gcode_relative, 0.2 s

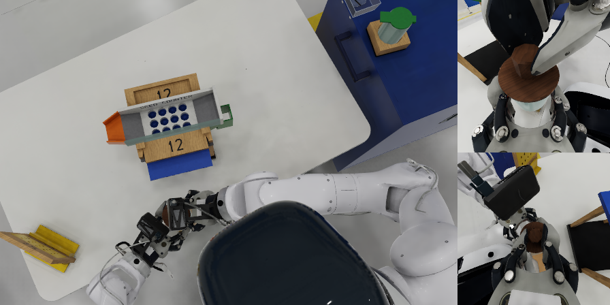R 335 87 161, 35 75 -57, 91 -42 0, 27. L 337 82 91, 33 -91 -26, -94 -34 0, 75. Camera 195 26 1299, 17 -11 -98, -52 -85 0

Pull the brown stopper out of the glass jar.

T1 G91 G1 X-0.1 Y-0.2 Z10.9 A0.0 B0.0 C0.0 S0.0
T2 G91 G1 X0.3 Y-0.2 Z0.8 A0.0 B0.0 C0.0 S34.6
